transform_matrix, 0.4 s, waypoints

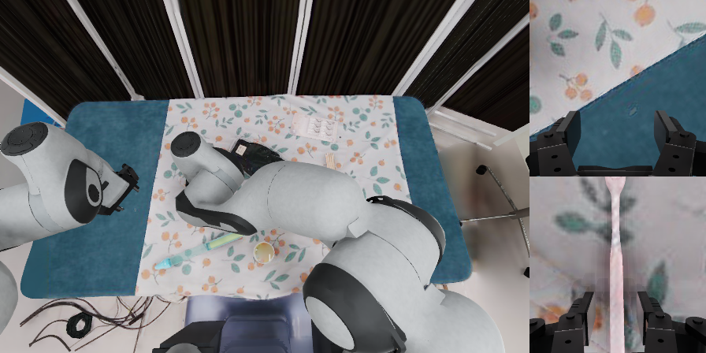R 517 194 25, 0 0 -100, 0 -100 0, 31. L 452 395 174, 0 0 -100, -84 54 0, 53. Camera 242 34 859, 36 -2 -93, -2 -100 2
right matrix: 1.000 -0.003 -0.003 0.517 -0.003 -1.000 0.001 0.194 -0.003 -0.001 -1.000 0.025; gripper: 0.031
left matrix: -0.541 -0.841 0.004 0.452 -0.841 0.541 0.001 0.395 -0.003 -0.003 -1.000 0.174; gripper: 0.053

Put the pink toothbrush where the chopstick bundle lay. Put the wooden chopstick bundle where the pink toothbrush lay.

right matrix: 1.000 -0.005 -0.005 0.516 -0.005 -1.000 0.000 0.193 -0.005 0.000 -1.000 0.111; gripper: 0.047
left matrix: -0.541 -0.841 0.004 0.452 -0.841 0.541 0.001 0.395 -0.002 -0.003 -1.000 0.174; gripper: 0.054
